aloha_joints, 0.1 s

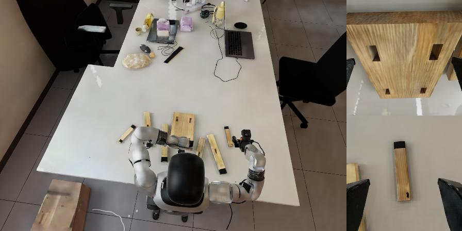R joints -12 -53 -29 -20 61 88 -1, 309 -284 146, 75 7 -65, 9 -100 0, 55. L joints -86 33 -92 -18 25 5 -74, 269 7 81, 36 0 -93, 2 100 1, 77. Camera -146 40 1057, 52 3 -86, 9 -100 3
[-1.504, 0.572, -1.599, -0.307, 0.429, 0.089, -1.290, 0.99, -0.210, -0.932, -0.505, -0.350, 1.066, 1.529, -0.010, 0.70]

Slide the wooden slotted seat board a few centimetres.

[-1.492, 0.547, -1.629, -0.183, 0.444, 0.012, -1.223, 1.00, -0.210, -0.932, -0.505, -0.350, 1.066, 1.529, -0.010, 0.69]
